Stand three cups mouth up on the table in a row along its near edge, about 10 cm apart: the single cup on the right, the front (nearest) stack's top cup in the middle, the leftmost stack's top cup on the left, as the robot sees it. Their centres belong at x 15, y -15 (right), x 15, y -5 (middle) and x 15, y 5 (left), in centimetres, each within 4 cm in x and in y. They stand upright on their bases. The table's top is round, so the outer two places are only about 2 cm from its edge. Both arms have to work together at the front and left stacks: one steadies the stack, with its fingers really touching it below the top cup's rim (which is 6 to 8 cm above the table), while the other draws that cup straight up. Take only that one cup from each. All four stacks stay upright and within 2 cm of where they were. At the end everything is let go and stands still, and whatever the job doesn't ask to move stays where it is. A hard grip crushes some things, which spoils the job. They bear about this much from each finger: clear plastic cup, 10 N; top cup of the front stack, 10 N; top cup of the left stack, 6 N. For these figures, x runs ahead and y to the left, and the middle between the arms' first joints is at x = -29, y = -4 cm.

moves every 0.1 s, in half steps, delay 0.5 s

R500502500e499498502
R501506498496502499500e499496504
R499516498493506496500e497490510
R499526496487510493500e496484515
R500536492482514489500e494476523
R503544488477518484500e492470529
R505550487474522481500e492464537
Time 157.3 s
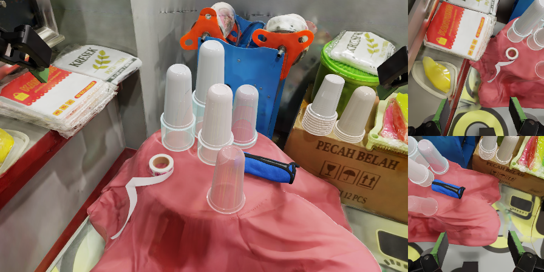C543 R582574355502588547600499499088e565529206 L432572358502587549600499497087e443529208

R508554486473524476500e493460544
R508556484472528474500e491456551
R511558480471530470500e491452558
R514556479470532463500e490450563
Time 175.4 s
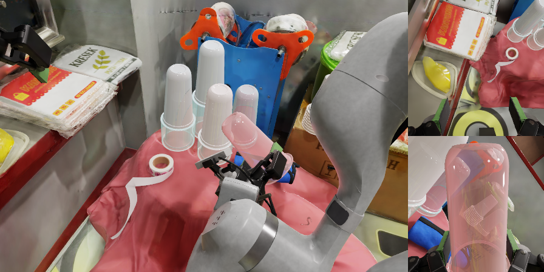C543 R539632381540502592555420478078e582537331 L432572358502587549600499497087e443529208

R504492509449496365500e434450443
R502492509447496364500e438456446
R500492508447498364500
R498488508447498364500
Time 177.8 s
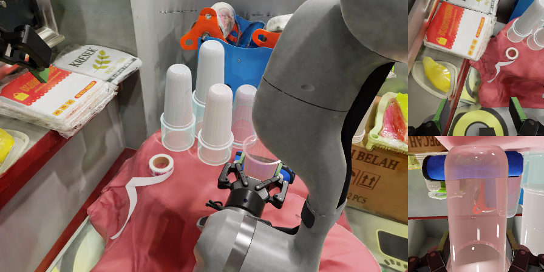C543 R539639381539500592408498539078e553527324 L432572358502587549600499497087e443529208

R498516501
R499514498
R499514496
R499514496
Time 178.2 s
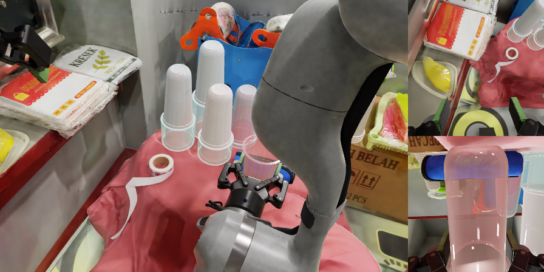C543 R539639382538499593407498538078e553528325 L432572358502587549600499497087e443529208

R499512496
R501510496
hold
R499492504
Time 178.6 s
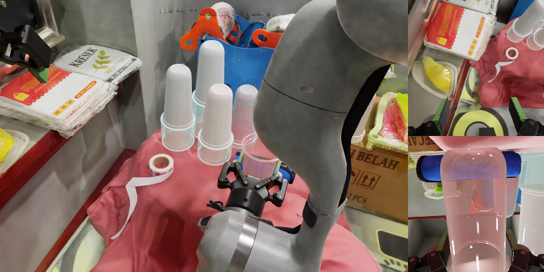C543 R539639382536498593407498536078e553529325 L432572358502587549600499497087e443529208

R498486506
R498486506
R498486506
R499488504
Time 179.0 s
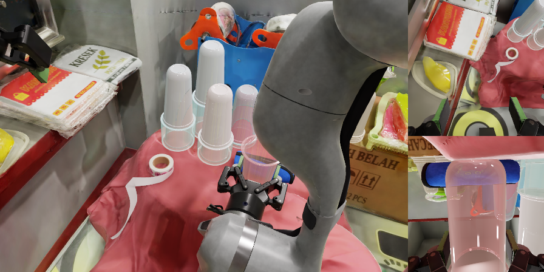C543 R539642381536501593407499536078e553530326 L432572358502587549600499497087e443529208

R501488502
R502490501
R500492500
R501496498
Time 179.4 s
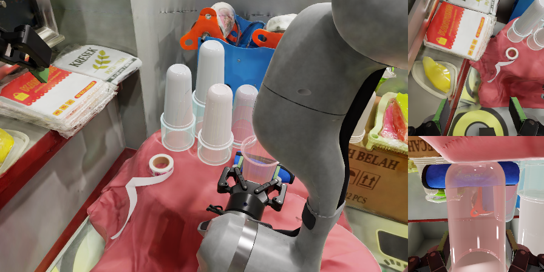C543 R538642381536501593407499536078e554530327 L432572358502587549600499497087e443529208

R502496499501500498510 L509502506499506502500
R502496499502500499510 L518504511499512504500
R502498499502500499509 L537510524496528507500
R502498499 L556514538495542511500
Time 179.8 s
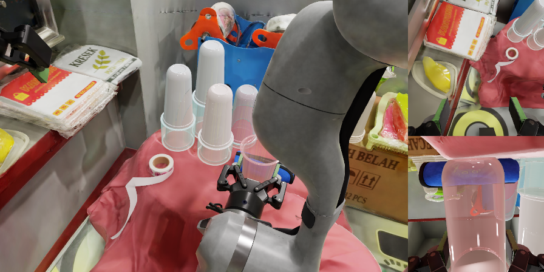C543 R538641382536500593407498536078e554530326 L432572358502587549600499497087e443529208

R503498495 L572518550493550513500
R504498491 L578518558493554513500
R500498477 L577516560490556514500
R497498464 L575516561490556514500
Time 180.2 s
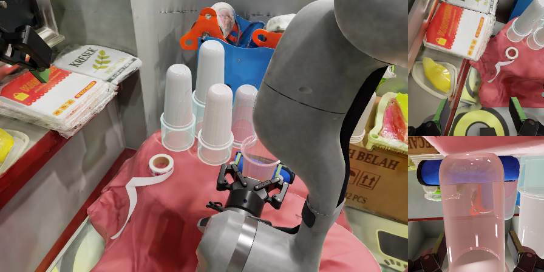C543 R538640382536499593407498536087e554529326 L433572358503587549600501493087e442528209

R488496445 L573516562490556514500
R479496428 L571514562490556514500
R460494423497506503500 L571516562492556514500
R442496423490508508500 L571514562492556514500
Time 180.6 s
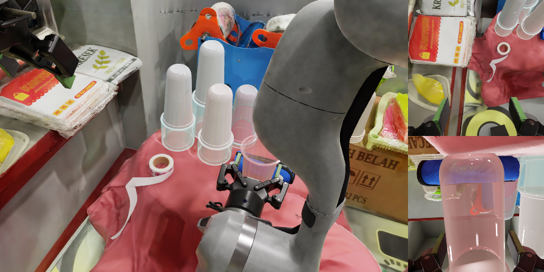C543 R538640382536500593407498536087e553529326 L443575363508589545595507469087e436523214

R425492447476514512500 L571514562492556514500
R418488474467518514500e511452451 L569514561492554514500
R439488496470518511500e518454455 L551510551493540511500
R443480520467520514500 L551512551493540511500
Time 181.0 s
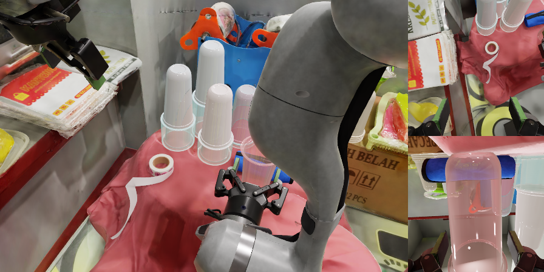C543 R535640376535500594406499535087e551528325 L454578370513591538582512444087e430515226

R441482526463520515500 L555512550493544513500
R440500540458520518500 L563514552493550513500
R438510554456520519500 L569514551492552514500
R459514545465518516500 L553512541491540510500
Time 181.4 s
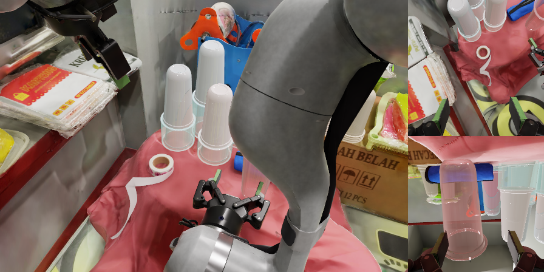C543 R522639369537514592407499538087e550525320 L464580376516593532564514425087e428509239

R476530552467516514500 L548512537491536510500
R485546556469514515500 L545510534492534508500
R487560565467514516500 L545508534492536508500
R488572576466512518500 L551508534492538508500
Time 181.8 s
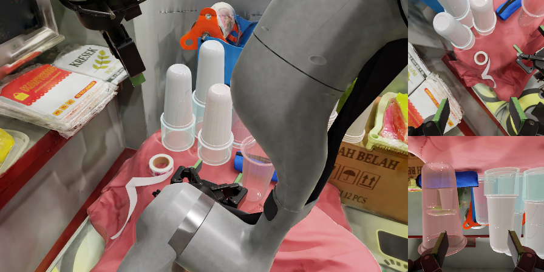C543 R512638374540532586409500542087e555519315 L472582382517595527545517412087e430505250

R490580584464512518500 L556510538490540508500
R489580580469510517500 L555510535490538508500
R489572572473508516500 L564512541489542510500
R489566559478508515500 L571514545489546510500
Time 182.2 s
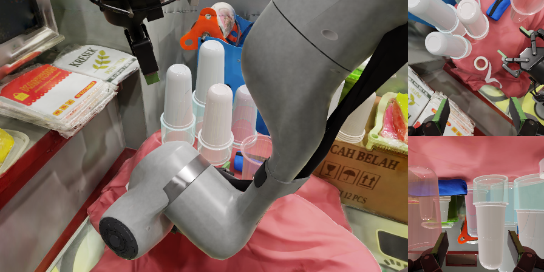C543 R508640383540545580410500544087e559519316 L479584387515596522528517406087e433503260

R490552539483506510500 L578516549489552512500
R493538525488506507500 L581518554487554511500
R496530514492506506500 L583520555486554513500
R497524510495506505500 L582520557486554513500
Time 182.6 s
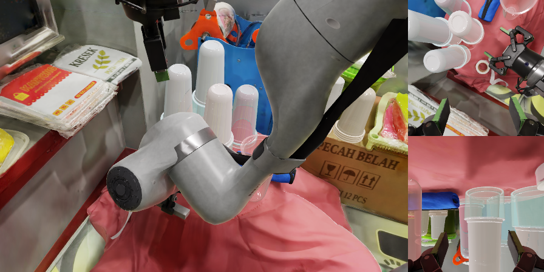C543 R508647393538558572411501546087e563524322 L485586391513598517509516402087e437502269

R500522508495506505500 L582522557488554513500
R500520508495506503500 L585522555489554512500
R500520508495506503500 L583534553489554512500
R502518507 L578542549489552512500
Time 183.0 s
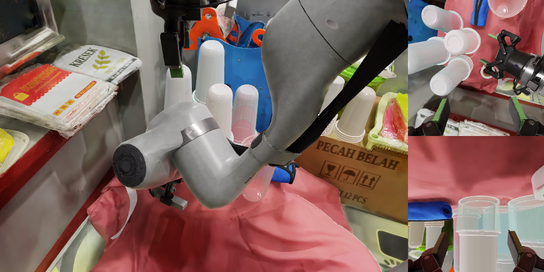C543 R506651397537562569412501547087e566528326 L495588397510599510482512402087e444503280

R503512503 L560538539489538510500
R504504501 L542544528492526506500
R502496499 L526544519493516502500
R501492498 L514540510496510501500
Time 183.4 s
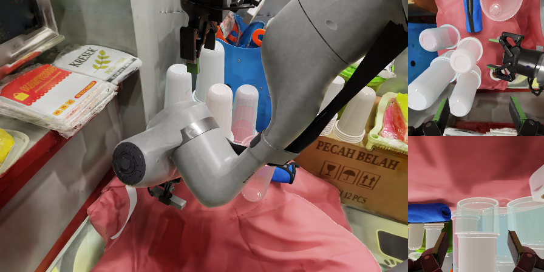C543 R506651398537563568412500548087e566529327 L504591404505600506459507409087e453506291

R499490498 L511536507496508501500
R499490498 L511530507498506499500
R499490498 L513524507499506498500
R499492498 L511522505
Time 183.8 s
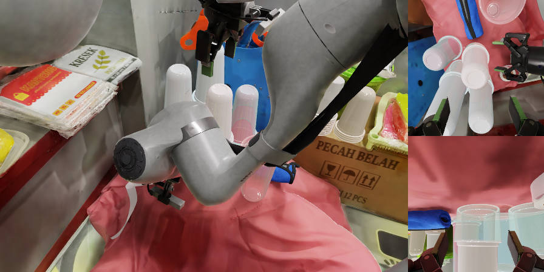C543 R506654398538566565413500550087e567532329 L512598409500600502443502418087e460510301

R501494498 L509520504
R502494499 L508522502
R502496499 L508524502
R502496499 L506524500
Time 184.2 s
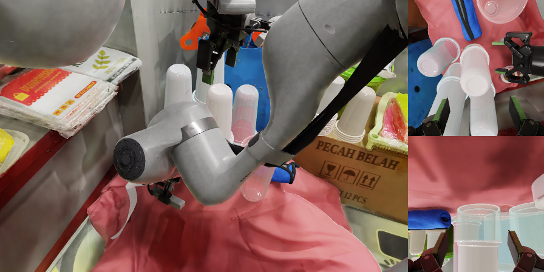C543 R507654399538565566413501550087e567532330 L513603409499600500441499420087e462512303

R502496499 L506520500
R502496499 L507514498
R502496499 L507510498
R502496499 L507506498
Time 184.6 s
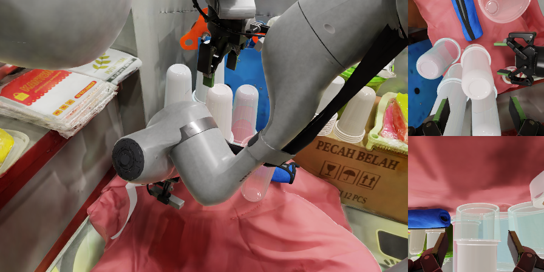C543 R506654399538565566413500549087e567532329 L513606410499600500440499420087e463513304

L505506497
L505506497
L505506497
L504504499
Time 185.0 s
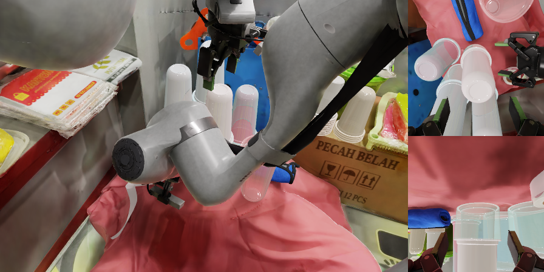C543 R506654399538565566413501549087e567531329 L513608410499600500440499420087e463513305

hold
hold
hold
hold
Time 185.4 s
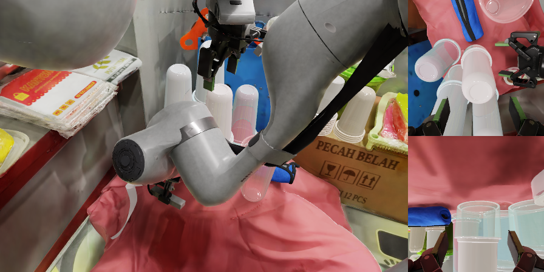C543 R507653398538564567413501549087e567531329 L514608410499600500439499421087e463513305

hold
hold
hold
hold
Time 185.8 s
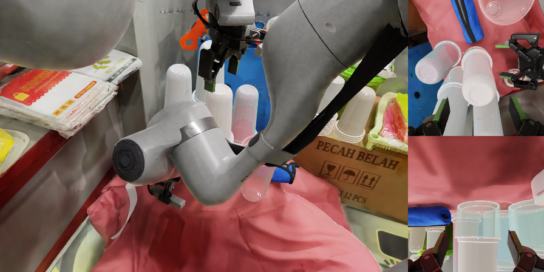C543 R507653398538564566413501549087e567531329 L514608410500600499439500421087e463513305

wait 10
R503506505 L499506502
R506510510 L501512504
R511518520 L501522504
R513524528 L501530504
R509520529 L499526502
R504522532 L500526500
R500524531 L499522498
R498524531 L499520496
R497524528 L498516493
R497522528 L498516493
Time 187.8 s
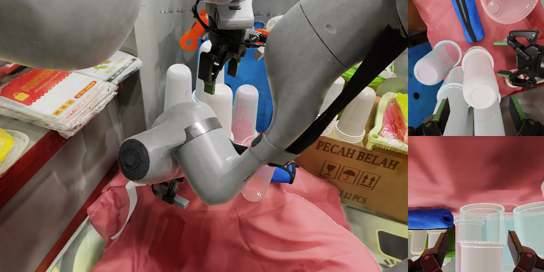C543 R510655400539564566414501550087e568531329 L514612411500600500439500421087e464514306

R494518523 L498510491
R494516521 L498506491
R494514521 L498504491
R496514522 L496502493
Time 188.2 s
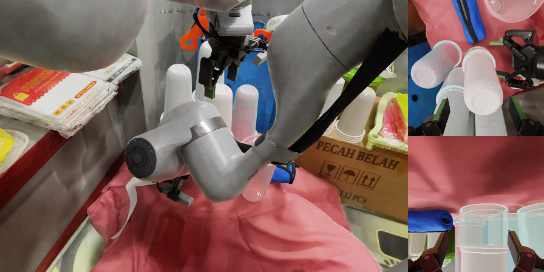C543 R512656403539564566414501550087e568532330 L515614412500600500439500421087e465515307

R498516524 L496502493
R496516522 L496502493
R497516520 L498500493
R496514515 L498496493
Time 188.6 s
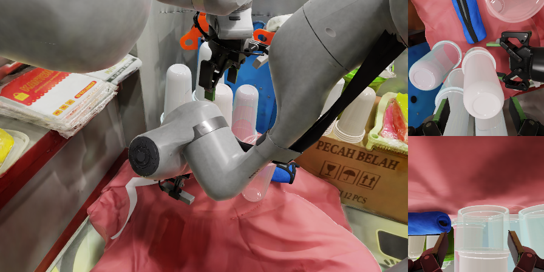C543 R512658405539564566414500551087e568533331 L515616412500600500439500421087e465515308

R494514515 L500494494
R495514513 L499494496
R495512513 L499494496
R495512511 L499494496
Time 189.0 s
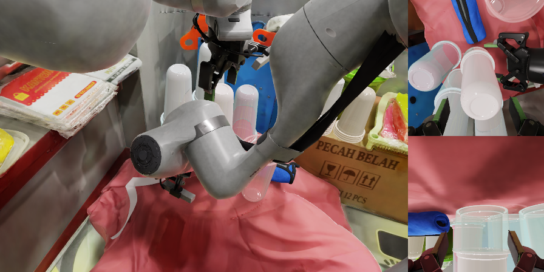C543 R513658406539564566414500551087e569534331 L514617412500600499439500421087e465515308

R496510507 L497494495
R497504503 L499496496
L499498498
R504496499
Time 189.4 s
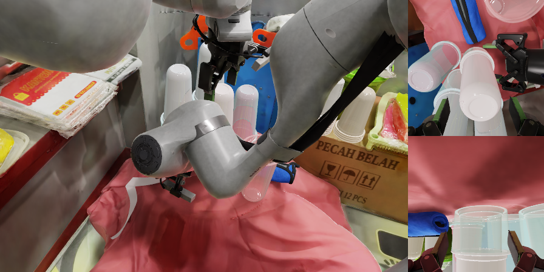C543 R513658407538564567413500550087e569534332 L514617411500600499439500421087e465515308

R504494499
R504494499
R503494497
R503494497
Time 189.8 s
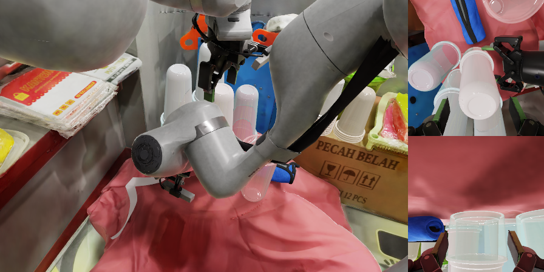C543 R512660408538565566413500549087e569536333 L514616411500600500439500421087e464515307

R501494496
R501494496
R501496496
R501498496
R503498497
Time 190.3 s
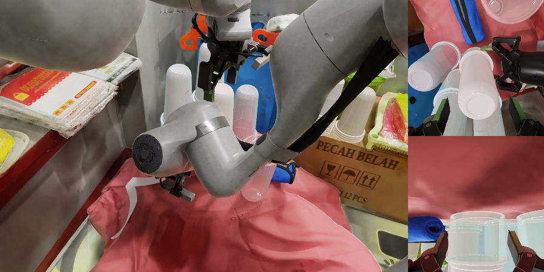C543 R512660408538565566413501549087e570537333 L514616411500600499439500421087e464515307

R503498497
R503498497
hold
hold
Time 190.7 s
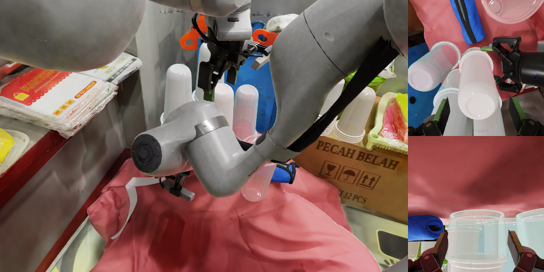C543 R512660408538565566413500549087e570537333 L514616411500600499439500421087e464515307

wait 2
R500498500502498501489
R499502502502498501489
R499502502502500501490
R499502502502500501495
R499502502502500501495
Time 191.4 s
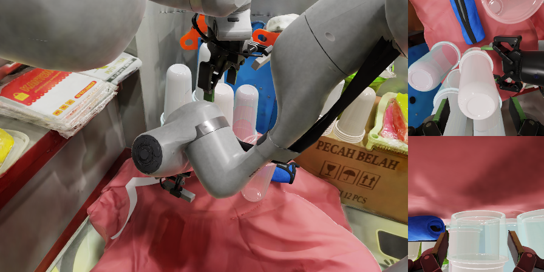C543 R512660408538565566413501549087e570537333 L514616411500600499439500421087e464515307

R499502502502500501495
hold
hold
L502504501
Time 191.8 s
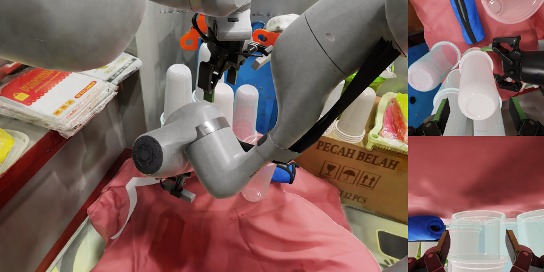C543 R512660408537564567413501548082e570537333 L514616411500600499439500421087e464515307

L504506501
L504506501500500500478
L502506501500500500478
L502506501500500500479
L502506501
L502506501
L502506501
L501504502
hold
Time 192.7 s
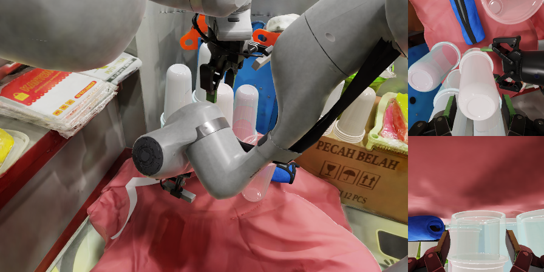C543 R512660408537564567413500548082e570537333 L514616411500600499439500421065e464515307

hold
hold
hold
L500504500
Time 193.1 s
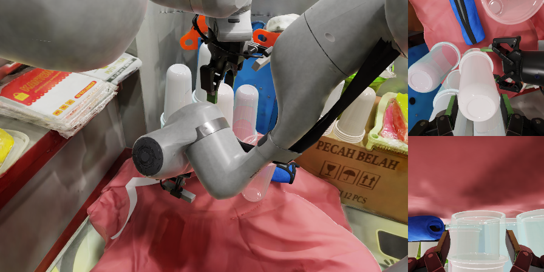C543 R512660408537564567413500549082e570537333 L514617411500600499439500421065e465515307

L500510500
L500516500
L501520498
L499520498
L499522496
L499520496
L499518496
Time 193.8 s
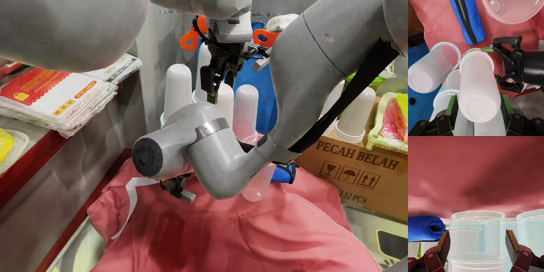C543 R512660408538564567413500549082e569536333 L515617411500600500439500421065e465515308

L498518493
L498520493
L496524491
L497528489
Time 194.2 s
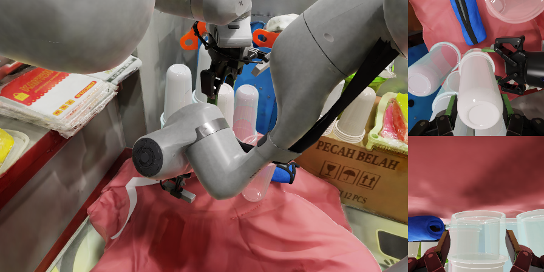C543 R512660408538564567413500549082e569536333 L515620411500600500439500421065e465516308

L495532486
L493536486
L494540484
L494542482
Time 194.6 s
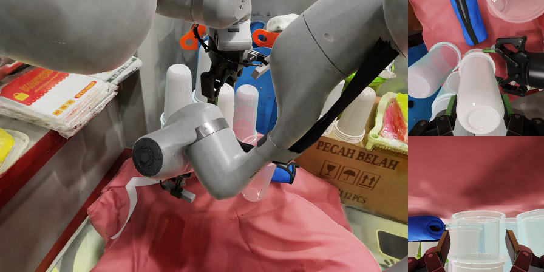C543 R512660408538564567413500549082e569536333 L515621412500600500439500421065e466516309

L492546481
L493550480
L491554479
L500500500500500500500
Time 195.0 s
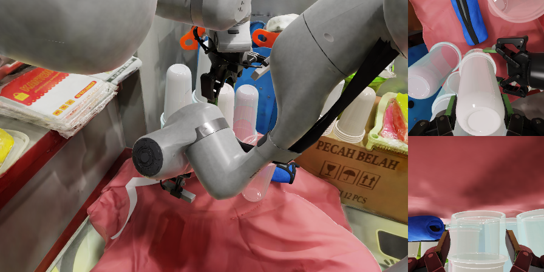C543 R512660408538564567413500549082e569536333 L515622412501600501439501421065e466516309

L500500500
hold
hold
L500496500
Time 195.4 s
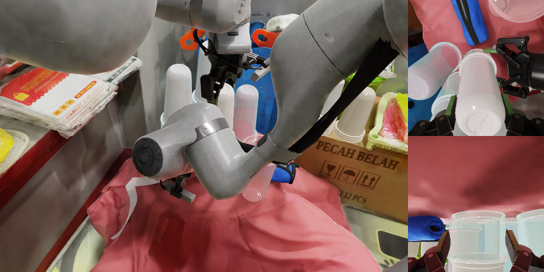C543 R512660408538564567413500549082e569536333 L515623412501600501439501421066e466516309

L501490498
L501480498
L499470496
L500458494
R497502497 L498450491
R497502497 L497436487
R497502495 L496424484
R497502495 L494414482
